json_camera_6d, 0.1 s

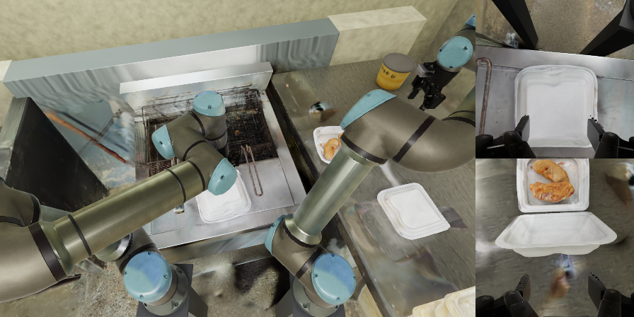R 661 -202 1012, -9 57 82, -7 -82 56, 68. L -60 55 909, 3 62 78, -96 25 -15, 69. Camera 982, -1 -57 -82
{"right": {"position": [0.661, -0.202, 1.012], "rotation": [-0.994, 0.008, -0.112, -0.070, -0.823, 0.564], "gripper": 0.068}, "left": {"position": [-0.060, 0.055, 0.909], "rotation": [0.290, 0.743, -0.603, -0.956, 0.248, -0.154], "gripper": 0.069}}

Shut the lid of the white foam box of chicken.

{"right": {"position": [0.661, -0.200, 1.015], "rotation": [-0.994, 0.011, -0.111, -0.072, -0.821, 0.566], "gripper": 0.069}, "left": {"position": [-0.061, 0.056, 0.909], "rotation": [0.290, 0.743, -0.603, -0.956, 0.249, -0.154], "gripper": 0.069}}
